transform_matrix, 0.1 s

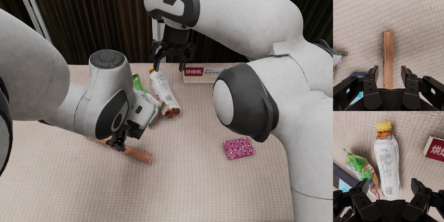R 671 -1 124, -26 16 -95, 22 -95 -23, 76. L 422 121 83, 0 0 -100, -92 40 0, 42. Camera 7 0 821, 58 0 -82, 1 -100 0
right matrix: 0.940 0.223 -0.260 0.671 0.270 -0.949 0.165 -0.001 -0.210 -0.225 -0.951 0.124; gripper: 0.076
left matrix: -0.399 -0.917 -0.002 0.422 -0.917 0.399 -0.001 0.121 0.002 0.001 -1.000 0.083; gripper: 0.042

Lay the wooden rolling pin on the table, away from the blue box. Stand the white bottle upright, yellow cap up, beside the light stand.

right matrix: 0.911 0.308 -0.275 0.688 0.359 -0.920 0.158 0.009 -0.204 -0.243 -0.948 0.119
left matrix: -0.398 -0.917 0.001 0.423 -0.917 0.398 -0.001 0.121 0.001 -0.001 -1.000 0.082
